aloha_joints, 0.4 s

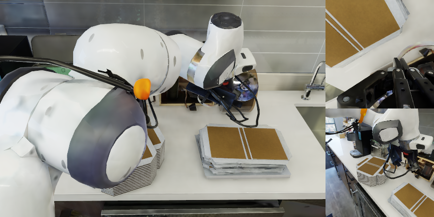R joints -26 18 -8 -96 10 137 -6, 633 -393 236, 35 -15 -93, 54 84 7, 4. Camera -106 -212 777, 79 1 -62, 3 -100 2
[-0.457, 0.316, -0.132, -1.682, 0.173, 2.396, -0.111, 0.05]

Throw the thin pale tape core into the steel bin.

[-0.324, 0.114, -0.044, -1.921, 0.106, 2.530, -0.084, 0.00]
